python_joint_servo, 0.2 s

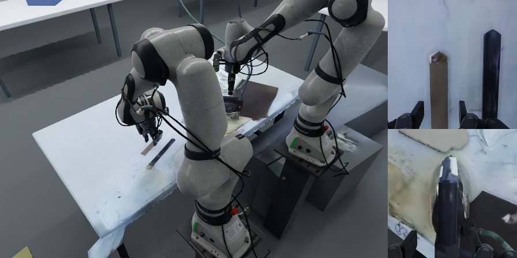R joints -1 -13 13 -152 4 139 -32, 399 -223 170, 0 -1 -100, 65 -76 1, 68. L joints 0 19 -8 -137 7 156 57, 488 227 33, -1 0 -100, -95 -31 1, 47. Camera -326 682 950, 55 -49 -68, -67 -74 0
right.servo_j([-0.011, -0.231, 0.221, -2.661, 0.062, 2.426, -0.565])
right.gripper.move(0.068)
left.servo_j([0.004, 0.339, -0.144, -2.398, 0.128, 2.716, 0.995])
left.gripper.move(0.047)

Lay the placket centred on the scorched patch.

left.servo_j([-0.006, 0.389, -0.130, -2.381, 0.143, 2.756, 0.983])
